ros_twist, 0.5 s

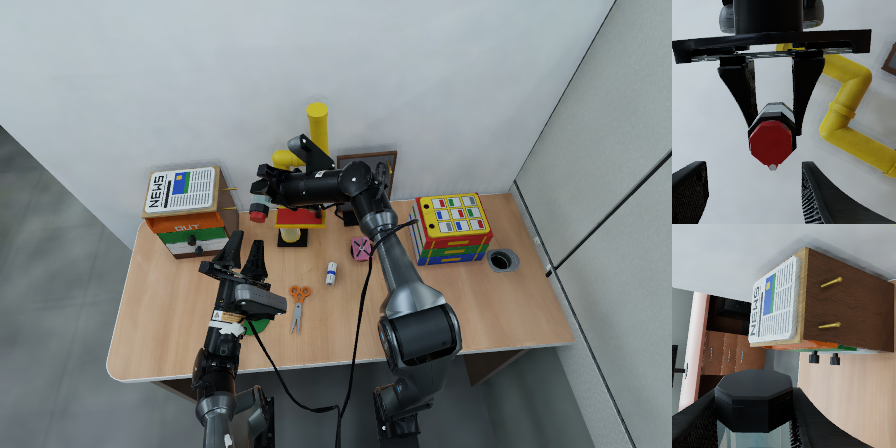R 362 87 327, 36 82 -45, 9 -51 -86, 36. L 260 116 306, 94 -24 25, 11 -47 -88, 53. Camera -118 -34 916, 55 -2 -83, -7 -100 -2

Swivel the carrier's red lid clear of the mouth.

right_twist: {linear: {x: 0.001, y: 0.000, z: -0.001}, angular: {x: 0.00, y: 0.00, z: 0.00}}
right_gripper: {position: 0.000}
left_twist: {linear: {x: 0.000, y: 0.000, z: 0.001}, angular: {x: 0.00, y: 0.01, z: 0.00}}
left_gripper: {position: 0.053}
